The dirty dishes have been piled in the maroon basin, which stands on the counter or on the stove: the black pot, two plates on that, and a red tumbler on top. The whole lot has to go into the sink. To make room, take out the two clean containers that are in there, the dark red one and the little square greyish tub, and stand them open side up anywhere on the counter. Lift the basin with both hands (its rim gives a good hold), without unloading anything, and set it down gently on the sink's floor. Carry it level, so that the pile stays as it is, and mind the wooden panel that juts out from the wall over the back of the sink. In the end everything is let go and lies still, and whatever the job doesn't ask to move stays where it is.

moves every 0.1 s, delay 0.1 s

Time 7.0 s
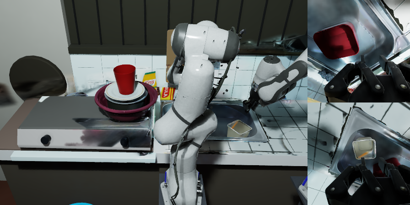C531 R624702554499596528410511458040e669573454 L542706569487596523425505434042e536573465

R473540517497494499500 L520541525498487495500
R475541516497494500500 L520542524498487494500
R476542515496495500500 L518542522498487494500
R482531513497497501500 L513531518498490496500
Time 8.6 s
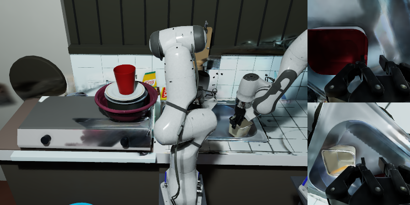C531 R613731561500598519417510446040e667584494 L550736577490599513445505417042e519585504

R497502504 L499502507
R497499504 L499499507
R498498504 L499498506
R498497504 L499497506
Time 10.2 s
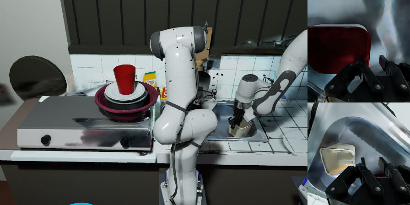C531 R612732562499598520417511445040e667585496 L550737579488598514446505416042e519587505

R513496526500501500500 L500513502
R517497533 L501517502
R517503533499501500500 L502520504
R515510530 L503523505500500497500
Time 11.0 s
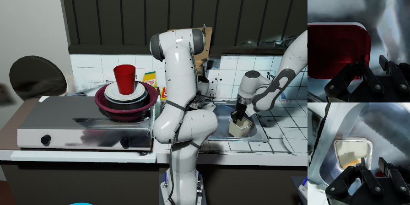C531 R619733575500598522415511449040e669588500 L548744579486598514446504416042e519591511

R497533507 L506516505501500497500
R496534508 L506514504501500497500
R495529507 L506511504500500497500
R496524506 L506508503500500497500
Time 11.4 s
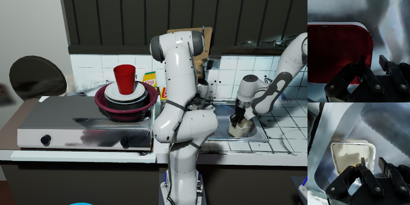C531 R619740576501598520415512448040e667592506 L547748580486598514446504416042e519593514

R496516504 L506506503500500497500
R497510503 L506505503500500497500
R498506502 L505504502500500497500
R498505502 L505504502
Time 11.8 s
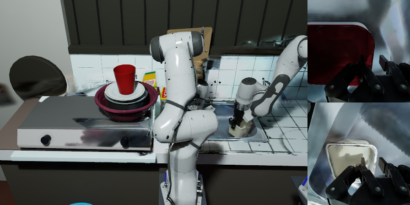C531 R619744577501598520415511448040e666595509 L548749580486598514446505416042e519594515

R499505501500500501460 L504504501500500497460
R499506501500500501460 L503504501500500498460
R499506500500500501462 L502503500500500499461
R499504500500500500473 L501501500500500500472
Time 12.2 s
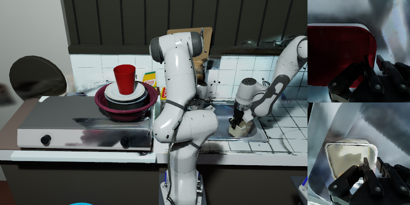C531 R619745578500598520415511448021e666596509 L549750581488598514446506416023e519595516

R499502500500500500483 L501500500500501500482
R499500500500500500493 L500499500500501500493
R500500500500500500493
R500500500500500500493
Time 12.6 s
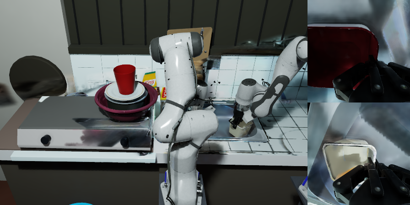C531 R618745578500598520415511448006e666596510 L549750581489598514446506416003e519595516

R498492500 L499491500
R496485500 L499483500
R494469500 L499468500500504500497
R494455499 L499454500500506500497
R497439497 L497438497500512501497
R502428496 L493428493500516502497
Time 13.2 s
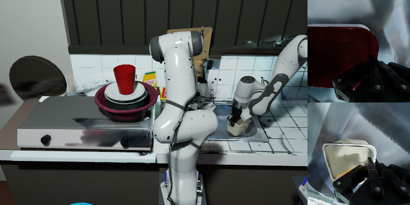C531 R614740579498598521415509448006e666594508 L551745583491599515443507418003e519593513

R506428492499499497493 L490428488500517503497
R509433488498499497493 L488433485500516504497
R512447485498498497493 L487447483499513505497
R512459484498498497493 L488459482499511505497
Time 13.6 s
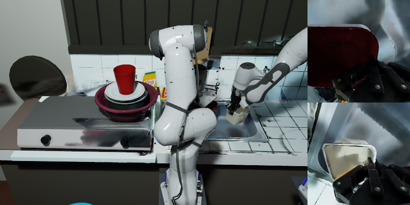C531 R611721582498597522415509449006e669586498 L552726585496598518431510429003e519583500

R513475484498498497493 L489475483498507504497
R512486485497499497493 L491486485498504503497
R511493487497499498493 L492494486498502503497
R510495488497499498493 L493497488498501502497
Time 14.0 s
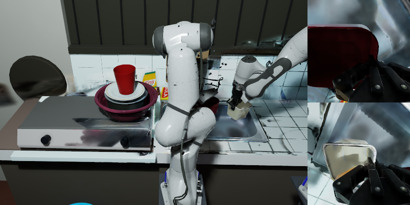C531 R612714581499597522415511449006e669582492 L551719584495598519425509434003e522579492

R510495489497499499493 L494498490498500502497
R509495489497499499493 L494497491
R508495491 L494496493
R506495494 L496496495
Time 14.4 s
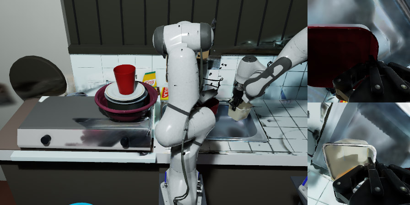C531 R613714579499598520415510448006e670582491 L550719582494598518425507435003e522578491

R503496496 L498497497
R501498498 L499498499
hold
hold
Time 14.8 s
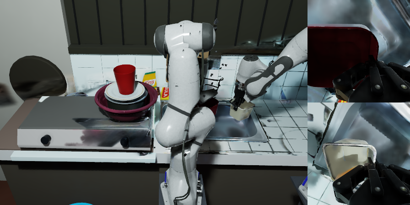C531 R615713577500598520415510448006e670581489 L549718581493598517425506434003e523577489

R499501502
R499501502 L501502501
R498501502 L501502501
R498501502 L501502501
R498501502 L501502501
R498501502 L501502501
R498501502 L501501501
R498501502 L501501501
R498501502 L501501501
R498501502 L501501501
R498501502
R498502501
R499502501 L500500502
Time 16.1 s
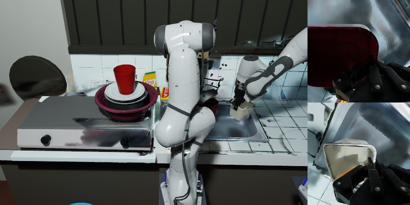C531 R615713578500598520415510448006e670580489 L549718580493598517425506434003e523577489

R499502501 L500500502
L500499502
L500500502
hold
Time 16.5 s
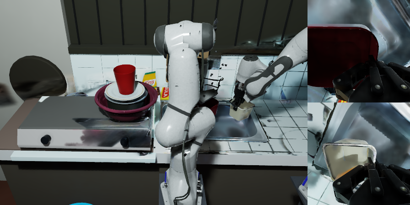C531 R614713578499598519415510448006e670581489 L549718581493598517425506434003e523578489

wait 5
R505498491501503499493 L505499501500502500497
R510497482501506499493 L509499502
R517495470501510499493 L515498503500504500497
R522492460501513499493 L520498503500505500497
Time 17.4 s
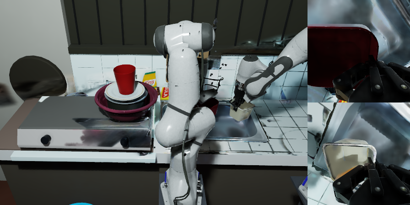C531 R615714577500598519414510449006e670580489 L550718581493598517424506435003e523578490

R524488455502515500493 L530497504500507500497
R525486453503515499493 L539497505499509501497
R524485452503515499493 L546496506499511501497
R524486452503515499493 L548496507499512502497
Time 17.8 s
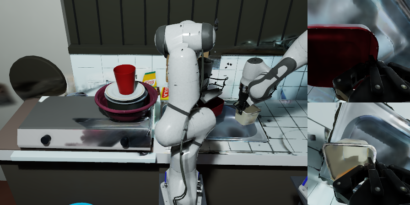C531 R620713567502598517409509459006e669577480 L558717582495598518421508440003e524578491

R522487453503515499493 L549496508499512502497
R521488454504515499493 L547497508499511502497
R520490455504514499493 L547497509499511501497
R518491456504514499493 L547498509499511501497
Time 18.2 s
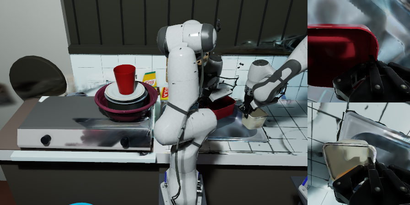C531 R624711555505599516405509471006e668574468 L572715584497598519414507450003e526580495

R517491458504513499493 L547498509499511501497
R515492460504513499493 L547498509499511502497
R513493461504512499493 L548498509499511502497
R512494462503512499493 L548498510499511502497
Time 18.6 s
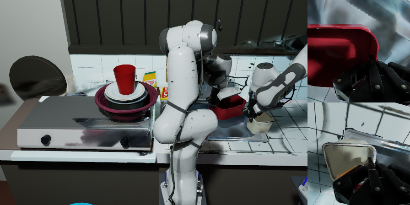C531 R627711545506598516402509481006e667573456 L586715586499598519409507459003e528583500

R511495463503511499493 L548499510499511502497
R511496463503511498493 L547500511499511502497
R510497465503510498493 L547500511499511502497
R509498466502510498493 L546501512499510501497
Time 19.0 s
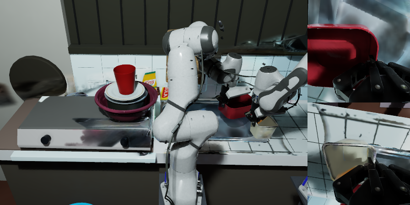C531 R628711536507598516401509490006e667573447 L601714588501598519405507469003e531587505

R509500469502509498493 L546501513500510501497
R509502472502509498493 L546502513500510502497
R509506476502508498493 L546503513500509502497
R508509479502507498493 L547503513500509502497
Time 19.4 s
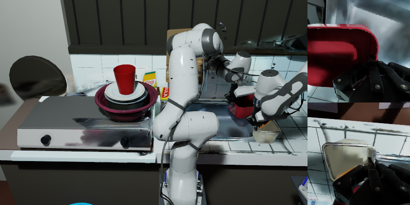C531 R628712528509598516400509496006e668573441 L615713590503598518403508478003e535591511

R507511481502506498493 L547503514500509502497
R506512484502506499493 L547503514500509502497
R504512489503505500493 L547503515500509502497
R504512493503504500493 L547503515500509502497
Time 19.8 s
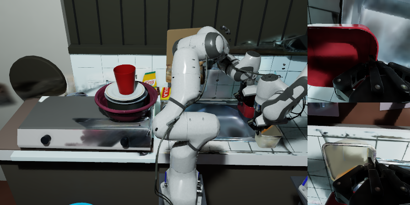C531 R629714523511598515401511500006e668574439 L628713591505598518401507485003e540597516

R503511495502503500493 L547503515501509502497
R504512498502503500493 L547503515501508502497
R504511499 L547505515501508502497
R504511500 L545506514500508502497
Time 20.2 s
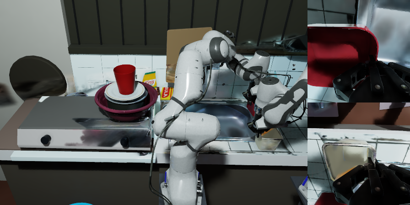C531 R629717522511598516401510502006e667574440 L643714594506598517400507495003e548605520

R504509500 L534506513500506502497
R503507500 L526512512500505502497
R503506500 L518516511501503502497
R503505500 L514517510501503502497
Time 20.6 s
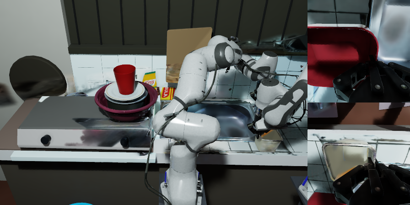C531 R629719521510598516401510502006e666573442 L654716595507598516400507501003e555612523

R504505501 L512516508501502502497
R504505501 L509510507
R504504500 L505508506
R503503500 L502507505
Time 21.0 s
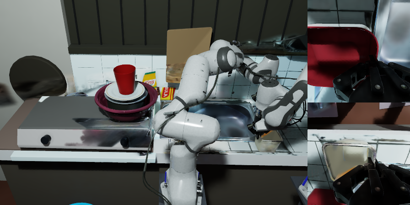C531 R629719521511598516401510503006e665573443 L657721596508598516400507502003e558617524

R502502500 L500507505
R502502500 L500508504
R502502500 L500508504
R502502500 L501508504
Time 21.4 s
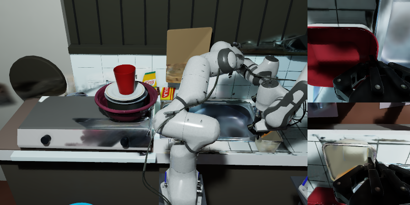C531 R629720521511598517401511503006e665573443 L658724597507599516400507502003e560619525

L501506504
L502503504
L502501504
L501501503
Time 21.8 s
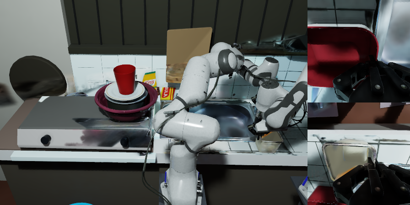C531 R630720521511598517401511504006e665573443 L658725597507599516400506502003e560620525

L501501503
L501501503
L501501503
L501501502
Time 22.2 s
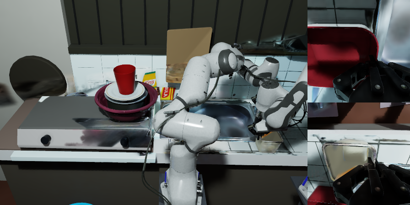C531 R630720521511598517401511504006e665573443 L658725597506598516400506503003e560620525

hold
hold
hold
hold
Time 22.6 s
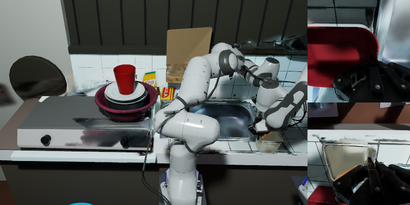C531 R630720521511598517401511504006e665573443 L658725598506598517400506503003e561620525

R499499500500500500531 L499499500500500500537
R499498500500500500531 L499498500500500500537
R499498500500500500531 L499498499500500500534
R499498500500500500520 L499499499500500500524
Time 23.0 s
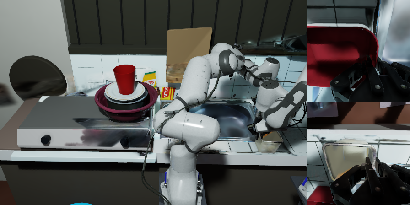C531 R630720521511598517401511504022e665573443 L658725598506598517400506503020e561620525

R499494499500500500511 L499489497500500500515
R498489498 L498479496500500500505
R498485498 L497464493
R499482497 L495452489
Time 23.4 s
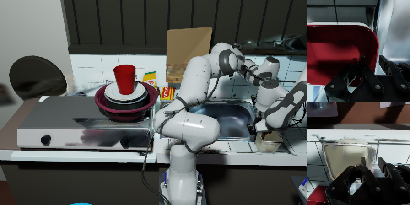C531 R629720522511598517401510504038e665573443 L658724599506598518400506503040e561619524

R500481496 L493447485
R499474495 L483446482497500500500
R499468494 L473449479496500500500
R497463493 L462455479495500498500
